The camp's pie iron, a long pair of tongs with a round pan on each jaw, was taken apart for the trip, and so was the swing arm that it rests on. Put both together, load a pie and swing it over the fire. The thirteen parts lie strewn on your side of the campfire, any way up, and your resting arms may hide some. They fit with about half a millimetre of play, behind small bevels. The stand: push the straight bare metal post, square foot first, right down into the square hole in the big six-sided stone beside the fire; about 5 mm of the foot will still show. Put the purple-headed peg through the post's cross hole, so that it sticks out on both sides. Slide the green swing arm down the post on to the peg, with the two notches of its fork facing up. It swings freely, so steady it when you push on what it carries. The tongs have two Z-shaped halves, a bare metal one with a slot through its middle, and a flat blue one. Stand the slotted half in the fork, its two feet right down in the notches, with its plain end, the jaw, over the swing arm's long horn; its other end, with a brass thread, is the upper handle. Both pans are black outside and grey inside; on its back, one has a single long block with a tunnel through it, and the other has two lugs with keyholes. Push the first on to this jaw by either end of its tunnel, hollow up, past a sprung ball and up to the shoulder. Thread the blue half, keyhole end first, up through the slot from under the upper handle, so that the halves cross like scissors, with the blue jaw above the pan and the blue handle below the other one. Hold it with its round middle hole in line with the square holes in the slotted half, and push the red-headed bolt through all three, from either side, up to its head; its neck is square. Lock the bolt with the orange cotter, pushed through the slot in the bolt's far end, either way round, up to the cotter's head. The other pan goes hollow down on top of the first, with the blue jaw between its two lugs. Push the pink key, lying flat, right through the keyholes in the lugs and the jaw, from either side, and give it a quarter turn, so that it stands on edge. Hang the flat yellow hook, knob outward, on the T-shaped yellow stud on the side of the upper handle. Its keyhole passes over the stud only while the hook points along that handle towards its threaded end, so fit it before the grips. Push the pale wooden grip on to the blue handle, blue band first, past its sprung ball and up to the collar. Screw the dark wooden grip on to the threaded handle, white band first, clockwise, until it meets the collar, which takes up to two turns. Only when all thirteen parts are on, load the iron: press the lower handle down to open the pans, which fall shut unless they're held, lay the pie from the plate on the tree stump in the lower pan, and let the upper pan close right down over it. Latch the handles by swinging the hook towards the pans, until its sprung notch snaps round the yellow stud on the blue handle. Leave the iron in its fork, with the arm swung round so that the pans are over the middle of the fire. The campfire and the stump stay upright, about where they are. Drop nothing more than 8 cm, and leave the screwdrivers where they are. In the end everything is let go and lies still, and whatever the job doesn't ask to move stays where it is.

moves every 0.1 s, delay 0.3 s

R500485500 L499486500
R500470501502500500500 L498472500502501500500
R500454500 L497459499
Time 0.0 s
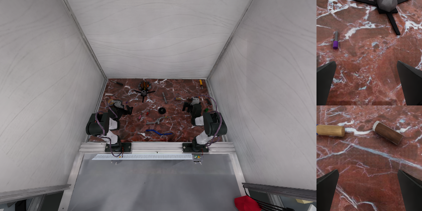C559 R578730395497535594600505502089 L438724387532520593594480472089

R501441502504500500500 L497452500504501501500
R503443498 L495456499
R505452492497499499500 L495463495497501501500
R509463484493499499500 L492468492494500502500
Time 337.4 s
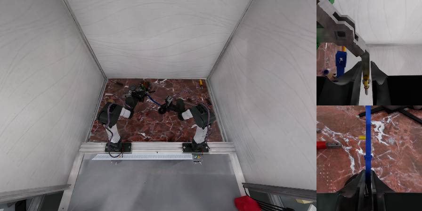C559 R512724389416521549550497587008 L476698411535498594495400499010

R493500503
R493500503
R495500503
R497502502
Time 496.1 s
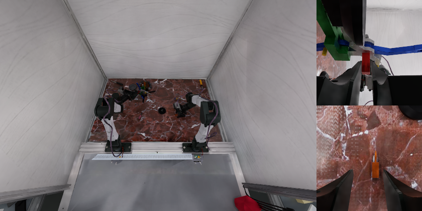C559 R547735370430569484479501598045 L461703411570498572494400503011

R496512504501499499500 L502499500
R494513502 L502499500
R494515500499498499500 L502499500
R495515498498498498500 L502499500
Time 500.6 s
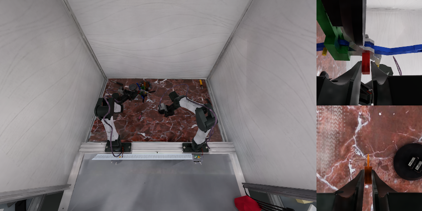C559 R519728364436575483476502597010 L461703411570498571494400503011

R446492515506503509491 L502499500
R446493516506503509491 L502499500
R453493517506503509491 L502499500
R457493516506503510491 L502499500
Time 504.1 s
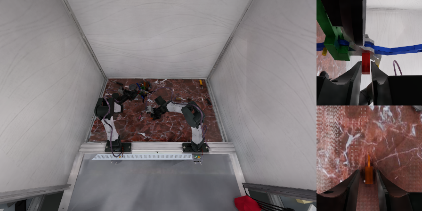C559 R492739364431571486481501598025 L461703411570498571494400503011

L502499500
hold
L502499500
hold
R502487504502499502500
R502473508503498504500
R505467508503499504500
R507462508502499504500
R511460504501499506520
R513459504501499508520
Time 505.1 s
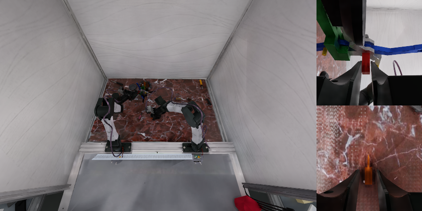C559 R493739364431571485481501598025 L461703411570498571494400503011

R511461504501499509514
R509460505502498516500
R508461506503498521500
R507467506502498523500
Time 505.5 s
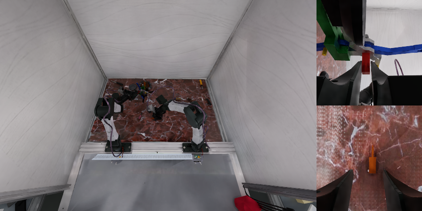C559 R497735364432572484482504598045 L461703411570498571494400503011

R502469508503499523500
R497472508503498523500
R494473506504498519500
R493471507505498516500 L502499500
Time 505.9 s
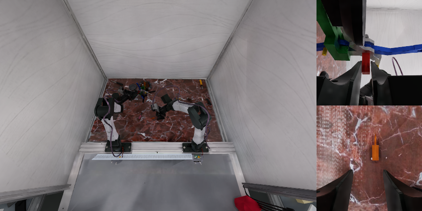C559 R502733363425565483483506598045 L461703411570498571494400503011

R492470509506498513500
R493471508506498511500
R495472508505499509500
R496473507505499508500
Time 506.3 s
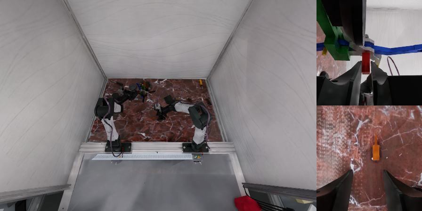C559 R502733363420557482483506598045 L461703411570498571494400503011

R496476507505499507500
R497483505504499505500
R498492503502499503500
R499499502
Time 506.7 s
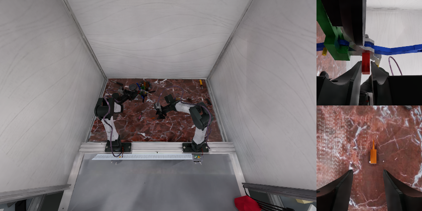C559 R501728364416552484482502598045 L461703411570498571494400503011

R499501502
R499501502
R499501502
R499501502
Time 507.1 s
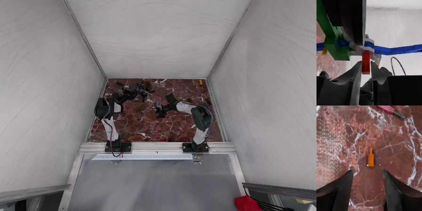C559 R501726365415550483481500598045 L461703411570498571494400503011

R499501502
R500502502
R500502501
R501503500
R501503500 L501499500
R501504500
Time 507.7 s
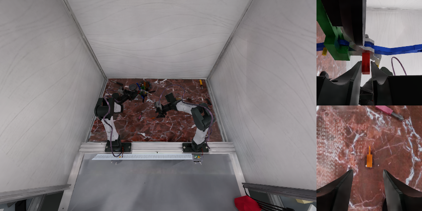C559 R501725365415549484481499598045 L461703411570498571494400503011

R501503500
R501503499 L502499500
R501503499
R501503499
R501503499
R501502500
R501502500
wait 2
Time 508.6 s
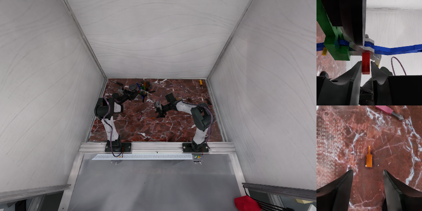C559 R501725365415550484481499598045 L461703411570498571494400503011

hold
R497513498499501497500
R494522497499501496500
R494524497499501496500
R492524497
R490519495
R491516494500501500500
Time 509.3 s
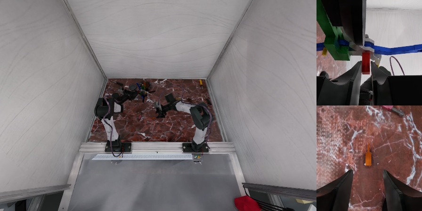C559 R501729366416552484482500598045 L461703411570498571494400503011

R492515492
R493513492
R493510493
R494511493499500501500
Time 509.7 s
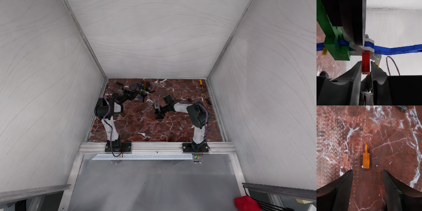C559 R499734366416553485482501598045 L461703411570498571494400503011

R494511493
R495511493
R494508494
R494504496500500502500
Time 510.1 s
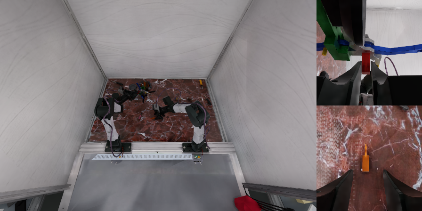C559 R497736366416552486483500599045 L461703411570498571494400503011

R495502495
R495502495
R497503493
R498503492
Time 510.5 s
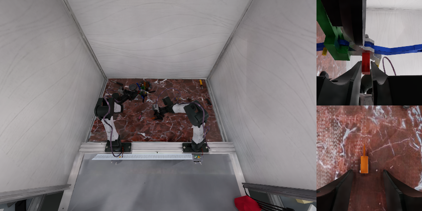C559 R497738367416552486484500599045 L461703411570498571494400503011

R498504491
R498504491
R498503492
R499501496
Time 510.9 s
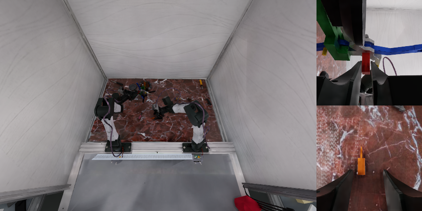C559 R496738367415551487484499599045 L461703411570498571494400503011

R500501497
R501501498
R501501498
R501501498
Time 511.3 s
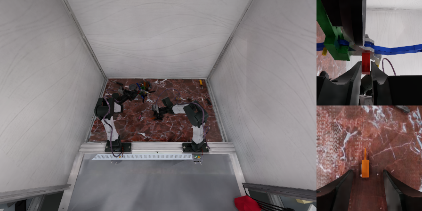C559 R495738366415551486483499599045 L461703411570498571494400503011

R501501498
R501501498
R501501498
R501501498
R501501498
R501501498
R501501498
R501501498
R501501498
R501501498
R501501498
R501501498
R501501498
R500501496
R500500495500499500500
R500500495
R500500495
R500500496
R500500496
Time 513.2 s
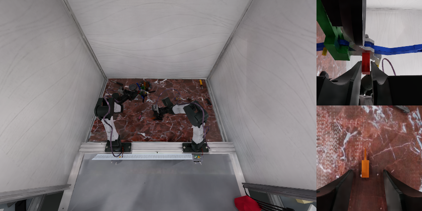C559 R495738366415550486483498599045 L461703411570498571494400503011

R500500497
R501500498
hold
hold
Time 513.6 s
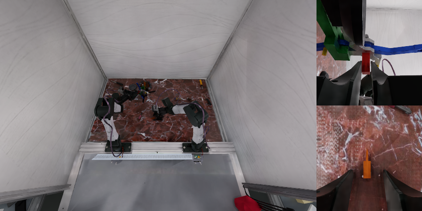C559 R495738365415550486483498598045 L461703411570498571494400503011

R501500499499500500460
R500500499499500500460
R501500500499500500468
R501500500499500500491
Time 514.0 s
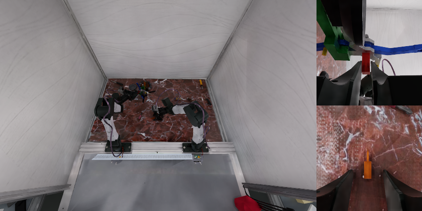C559 R495738365415550486483498598039 L461703411570498571494400503011

R500500501500500500491
R500500501500500500491
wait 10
R498490504
R496479506
R499470508501500501491
R501461511502501504491
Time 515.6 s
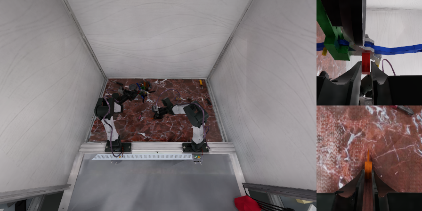C559 R495738364415550485482499598010 L461703411570498571494400503011

R507448516504501506491
R511436521507501508491
R510440526504502509491
R508451524500503509491
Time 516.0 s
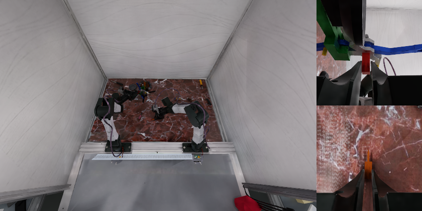C559 R497737361418554480482509598010 L461703411570498571494400503011

R504465521495503508491
R504474518492503507491
R499476523488505508491
R494478528484507509491
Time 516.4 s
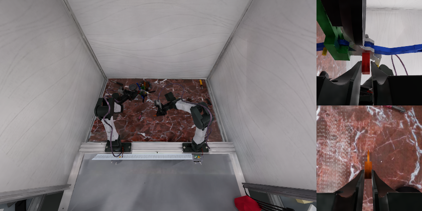C559 R502725366416552482487512598010 L461703411570498571494400503011

R491481530480508510491
R489480531479509510491
R488477533480509511491
R487475536482509512491
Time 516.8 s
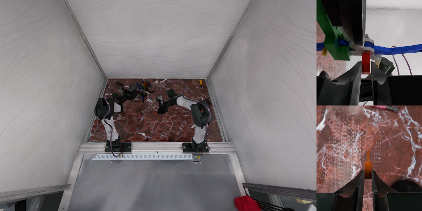C559 R503721370414548480492527596010 L461703411570498571494400503011

R487474536482509513491
R489475536481510512491
R489476536481510512491
R490475537482509512491
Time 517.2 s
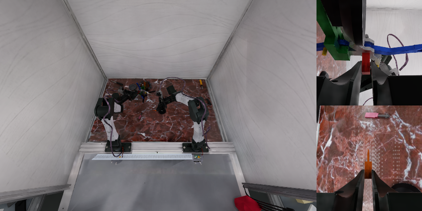C559 R501720377411539478501550587010 L461703411570498571494400503011

R490474537483509512491
R490474538483509512491
R491474537484509511491
R491474537485508511491
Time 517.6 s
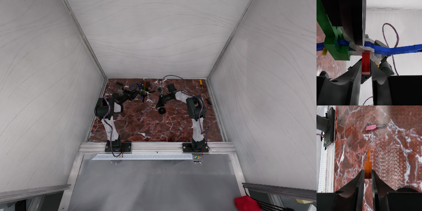C559 R499718383407530479508571570010 L461703411570498571494400503011

R492474536486508511491
R493473535488507511491
R494474537489509510491
R494475539490510509491
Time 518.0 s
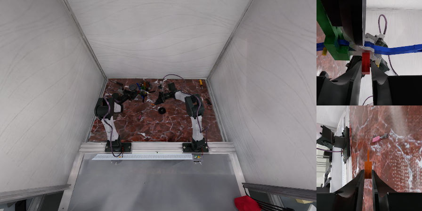C559 R497716390404522483512587548010 L461703411570498571494400503011

R494474539490511509491
R495473539489511509491
R489472538488511509491
R484472538488511509491
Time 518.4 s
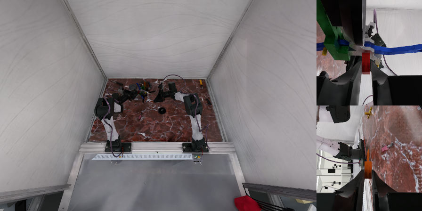C559 R495715396402516487512596525010 L461703411570498571494400503011

R486474532495509508491
R485476529501507508491
R485477525506506507490
R483478524508505507491
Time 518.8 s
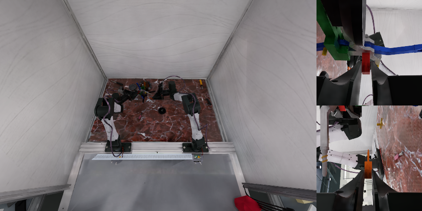C559 R492713404401510493510599501010 L461703411570498571494400503011

R483481519509504506491
R484483516510503506490
R488484513511503505490
R489484512512503505490
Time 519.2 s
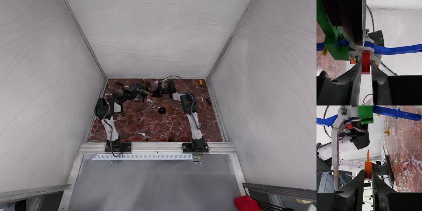C559 R489711409400508496508599492010 L461703411570498571494400503011

R489484510512503505490
R487484510512502505490
R486485509512502504490
R489485509512502504490
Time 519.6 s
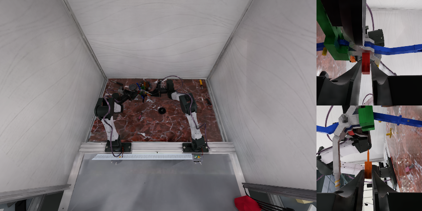C559 R487711411400507497508599490010 L461703411570498571494400503011

R492486508511502504490
R495487509511502504490
R496487509511502504490
R496487509511502504490
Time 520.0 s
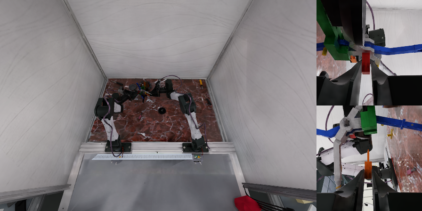C559 R484710411400507496508599490010 L461703411570498571494400503011

R496487508511502504490
R497488507511502504490
R498490505510502504490
R498493503508501503490
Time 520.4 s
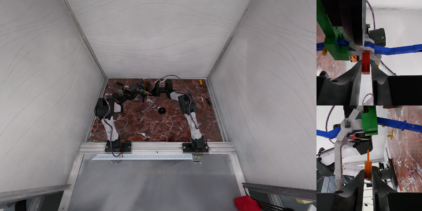C559 R484710412400507496507599491010 L461703411570498571494400503011

R499495502506501502490
R499497500504500501490
hold
hold
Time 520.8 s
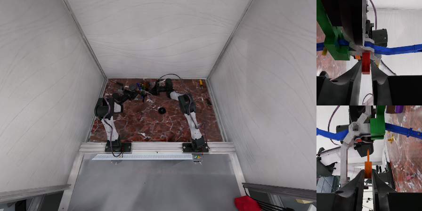C559 R483708413400505499505600497010 L461703411570498571494400503011

hold
hold
hold
R496496502
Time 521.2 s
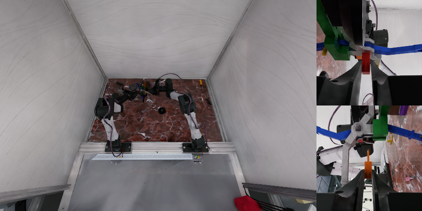C559 R483707413400504499504600500010 L461703411570498571494400503011

R492493504499499500490
R488489506499498500490
R486490506498497500490
R490497504496498499490
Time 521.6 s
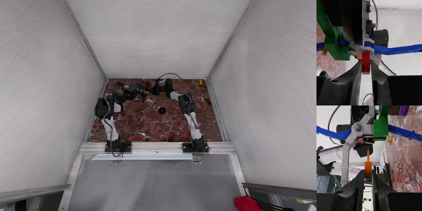C559 R483707413400504499504600502010 L461703411570498571494400503011

R495503501494499498490
R500508499493499498490
R501507500493500498490
R501507500494500498490
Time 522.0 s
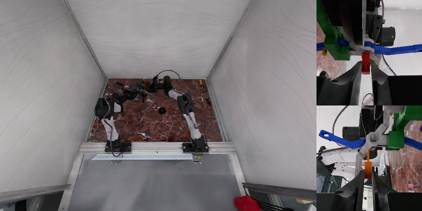C559 R478702415400502497502600506010 L461703411570498571494400503011

R501506500494500498490
R501505500495500499490
R501504500496500499490
R501503500
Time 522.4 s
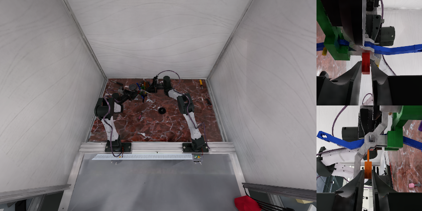C559 R478702415400502497502600504010 L461703411570498571494400503011

hold
hold
hold
hold
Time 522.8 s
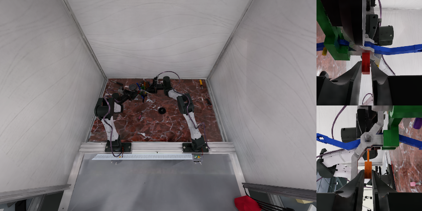C559 R478704415400503496503600500010 L461703411570498571494400503011

R499500501
R496499503
R493500504
R493499505
R494498503
R495496501
R495496500
R495496499
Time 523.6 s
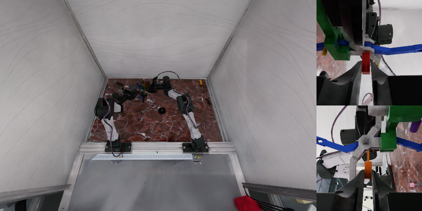C559 R478704417400504496504600500010 L461703411570498571494400503011

R496495499
R496496499
R496496500
R497496501
R499497501
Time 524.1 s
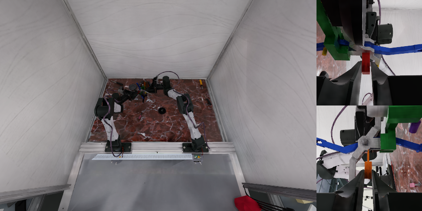C559 R477704416400504496504600499010 L461703411570498571494400503011

hold
R501502501
hold
hold
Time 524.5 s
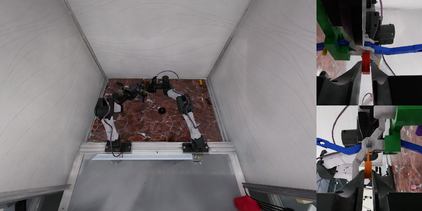C559 R476703416400503496503600501010 L461703411570497571494400503011

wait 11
R501501500502499500490
R501502500505500500490
R501502500505500500490
R501500500505500500490
R501499500502500500490
R501499500500500500490
R500498500
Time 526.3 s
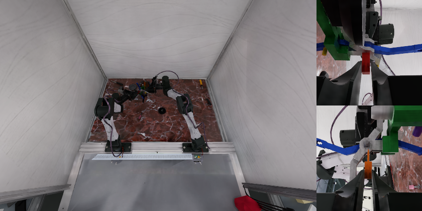C559 R476704417400504496503600502010 L461703411570497571494400503011

R501498500
hold
hold
hold
hold
hold
R500498499
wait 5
R500498500
R500497500
R500497500
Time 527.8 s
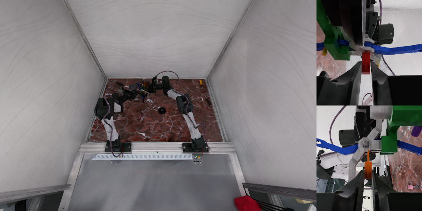C559 R476704416400504496504600502010 L461703411570497571494400503011

R500497500
R500497500
R500497500
R500498500
R500498500
R500498500
R500498500
R500497500
R500497500
R500497500496500500490
R500496500491500500490
R501496500487500500490
R501496501485501499490
R500497501489501500490
R500498500493500500490
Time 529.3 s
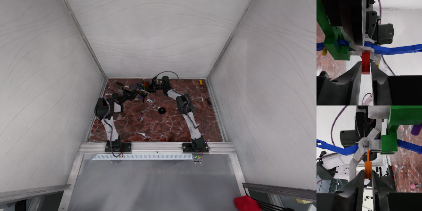C559 R476704416400504496504600498010 L461703411570497571494400503011

R500500500497500500490
hold
hold
hold
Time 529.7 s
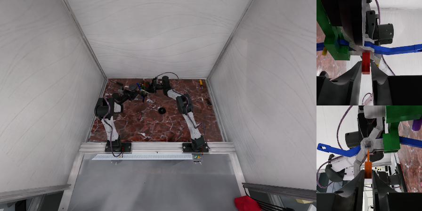C559 R476703417400504496504599487010 L461703411570497571494400503011

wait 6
R498501500
R496501500500501500490
R495502500
R494502501500502499490
R492502501500503499490
R490502502500504499490
R491502501500503499490
R492502499
